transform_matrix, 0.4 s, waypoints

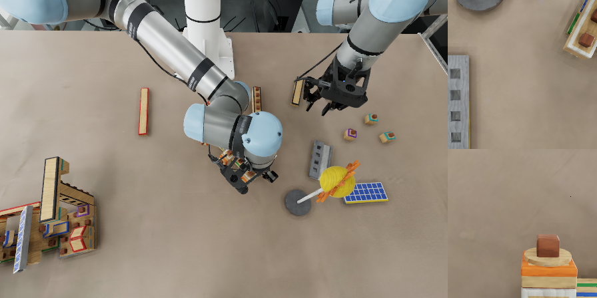R 579 155 80, -15 17 -97, -78 -63 1, 32. L 457 321 223, 0 0 -100, -40 -92 0, 42. Camera 800 5 697, -43 7 -90, 6 100 5
right matrix: 0.613 -0.776 -0.147 0.579 -0.757 -0.630 0.173 0.155 -0.227 0.005 -0.974 0.080; gripper: 0.032
left matrix: 0.917 -0.398 0.004 0.457 -0.398 -0.917 -0.005 0.321 0.006 0.003 -1.000 0.223; gripper: 0.042

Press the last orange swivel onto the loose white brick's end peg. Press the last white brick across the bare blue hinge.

right matrix: 0.612 -0.777 -0.146 0.577 -0.757 -0.630 0.173 0.153 -0.226 0.004 -0.974 0.074; gripper: 0.000
left matrix: 0.917 -0.399 0.002 0.456 -0.399 -0.917 0.001 0.321 0.001 -0.001 -1.000 0.222
